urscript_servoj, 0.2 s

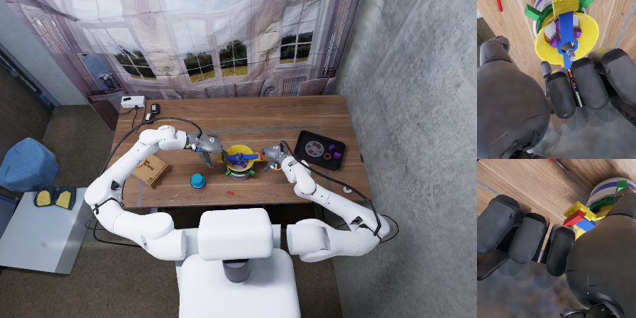R joints -61 -70 -15 -150 -35 -38 44, 429 -161 196, 0 2 -100, -100 -2 0, 73, tips -61 -127 231, -58 -216 232, -17 -148 130, 6 -146 128, 25 -145 122. L joints -3 65 65 -106 14 -44 -30, 422 75 242, 0 0 -100, 53 -85 0, 53, tips -84 135 220, -85 199 220, -37 148 124, -17 150 123, 3 155 118. Camera -130 -5 1335, 46 -2 -89, -5 -100 -1
servoj([-1.0674, -1.2131, -0.2688, -2.6108, -0.6161, -0.6697, 0.7756]) # right
rq_move(59) # right
set_thumb([-0.061, -0.127, 0.231]) # right
set_index([-0.058, -0.216, 0.232]) # right
set_middle([-0.017, -0.148, 0.130]) # right
set_ring([0.006, -0.146, 0.128]) # right
set_little([0.025, -0.145, 0.122]) # right
servoj([-0.0473, 1.1356, 1.1308, -1.8552, 0.2458, -0.7666, -0.5206]) # left
rq_move(111) # left
set_thumb([-0.084, 0.135, 0.220]) # left
set_index([-0.085, 0.199, 0.220]) # left
set_middle([-0.037, 0.148, 0.124]) # left
set_ring([-0.017, 0.150, 0.123]) # left
set_little([0.003, 0.155, 0.118]) # left

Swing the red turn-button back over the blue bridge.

servoj([-1.1245, -1.2175, -0.2149, -2.6074, -0.6153, -0.6401, 0.7663]) # right
rq_move(52) # right
rq_move(104) # left
set_index([-0.085, 0.198, 0.220]) # left
